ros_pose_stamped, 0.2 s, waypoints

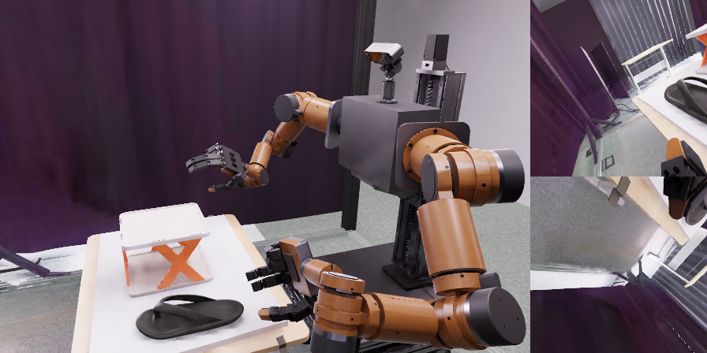R 610 -419 152, 73 -18 -66, -63 20 -75, 115, tips -95 -59 161, -151 -178 143, -128 -201 141, -37 -90 42, -19 -109 35. L 626 380 128, 89 2 -46, 11 -98 17, 115, tips -95 59 160, -151 180 143, -127 202 141, -37 91 43, -18 109 36. Base. Camera 859 1121 729, -30 -89 -34, -95 32 0
right_pose: {position: {x: 0.6100, y: -0.4185, z: 0.1516}, orientation: {x: -0.544, y: 0.731, z: -0.319, w: 0.260}}
right_gripper: {position: 0.1148}
right_thumb: {thumb_x: -0.0945, thumb_y: -0.0585, thumb_z: 0.1605}
right_index: {index_x: -0.1513, index_y: -0.1783, index_z: 0.1433}
right_middle: {middle_x: -0.1279, middle_y: -0.2011, middle_z: 0.1410}
right_ring: {ring_x: -0.0373, ring_y: -0.0904, ring_z: 0.0425}
right_little: {little_x: -0.0191, little_y: -0.1090, little_z: 0.0346}
left_pose: {position: {x: 0.6256, y: 0.3799, z: 0.1277}, orientation: {x: 0.848, y: 0.095, z: 0.519, w: 0.045}}
left_gripper: {position: 0.1152}
left_thumb: {thumb_x: -0.0948, thumb_y: 0.0594, thumb_z: 0.1601}
left_index: {index_x: -0.1511, index_y: 0.1796, index_z: 0.1433}
left_middle: {middle_x: -0.1273, middle_y: 0.2017, middle_z: 0.1406}
left_ring: {ring_x: -0.0368, ring_y: 0.0905, ring_z: 0.0427}
left_little: {little_x: -0.0178, little_y: 0.1087, little_z: 0.0359}
base: {forward: 0.0000, left: 0.0000, turn_left: 0.000}

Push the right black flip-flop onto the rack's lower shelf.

right_pose: {position: {x: 0.6180, y: -0.4112, z: 0.1452}, orientation: {x: -0.590, y: 0.693, z: -0.342, w: 0.235}}
right_gripper: {position: 0.1142}
right_thumb: {thumb_x: -0.0943, thumb_y: -0.0589, thumb_z: 0.1603}
right_index: {index_x: -0.1510, index_y: -0.1780, index_z: 0.1435}
right_middle: {middle_x: -0.1277, middle_y: -0.2008, middle_z: 0.1412}
right_ring: {ring_x: -0.0377, ring_y: -0.0905, ring_z: 0.0419}
right_little: {little_x: -0.0193, little_y: -0.1092, little_z: 0.0342}
left_pose: {position: {x: 0.6302, y: 0.3729, z: 0.1229}, orientation: {x: 0.849, y: 0.102, z: 0.516, w: 0.048}}
left_gripper: {position: 0.1144}
left_thumb: {thumb_x: -0.0946, thumb_y: 0.0593, thumb_z: 0.1602}
left_index: {index_x: -0.1508, index_y: 0.1793, index_z: 0.1435}
left_middle: {middle_x: -0.1266, middle_y: 0.2010, middle_z: 0.1411}
left_ring: {ring_x: -0.0372, ring_y: 0.0907, ring_z: 0.0421}
left_little: {little_x: -0.0179, little_y: 0.1087, little_z: 0.0358}
base: {forward: -0.0001, left: -0.0002, turn_left: 0.000}
